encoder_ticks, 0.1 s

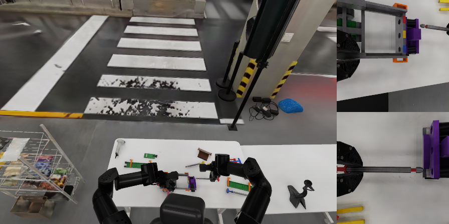R joints -92 -41 134 -83 -38 28 35, 454 -322 60, 0 -1 -100, 100 -4 0, 11. L joints -66 36 -97 -100 38 38 -26, 380 -9 87, -2 -51 -86, -100 4 0, 12. Camera -95 78 1398, 69 -4 -72, -2 -100 3
1003,1579,3571,1101,1621,2369,2451,11,1296,2456,945,912,2482,2476,1750,12

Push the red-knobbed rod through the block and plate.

1003,1588,3569,1097,1619,2381,2445,0,1296,2456,945,912,2482,2476,1750,0
